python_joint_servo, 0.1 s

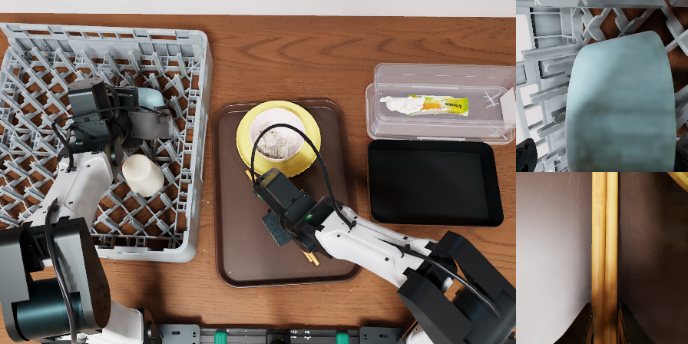R joints 47 100 49 -19 4 10, 253 -5 19, 29 20 -93, 58 -82 0, 13. L joints 9 98 56 -2 9 98, 450 301 115, 73 -2 -68, -68 2 -73, 68. Camera 44 39 902, 32 1 -95, 1 -100 0
right.servo_j([0.822, 1.747, 0.856, -0.326, 0.075, 0.166])
right.gripper.move(0.013)
left.servo_j([0.158, 1.719, 0.973, -0.027, 0.150, 1.709])
left.gripper.move(0.068)

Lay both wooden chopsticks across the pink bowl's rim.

right.servo_j([0.855, 1.630, 0.944, -0.499, 0.080, 0.200])
right.gripper.move(0.000)
left.servo_j([0.172, 1.589, 0.941, -0.104, 0.160, 1.721])
